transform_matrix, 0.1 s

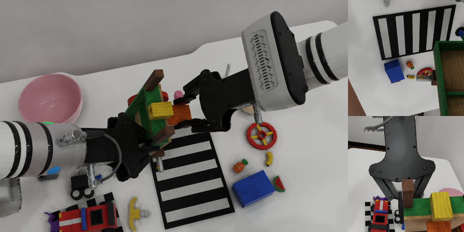R 354 -13 329, 22 70 -69, 97 -6 24, 30. L 316 51 320, 15 -69 -71, 97 -3 24, 4. Camera 111 68 804, 45 -11 -89, -25 -97 0
right matrix: -0.128 0.968 0.216 0.354 0.716 -0.060 0.695 -0.013 0.686 0.244 -0.686 0.329; gripper: 0.030
left matrix: 0.192 0.970 0.152 0.316 0.724 -0.035 -0.689 0.051 -0.663 0.243 -0.709 0.320; gripper: 0.004

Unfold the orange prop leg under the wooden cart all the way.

right matrix: -0.123 0.963 0.238 0.355 0.796 -0.048 0.603 -0.013 0.592 0.264 -0.761 0.333; gripper: 0.000
left matrix: 0.190 0.965 0.178 0.316 0.802 -0.048 -0.595 0.052 -0.566 0.256 -0.784 0.323; gripper: 0.000
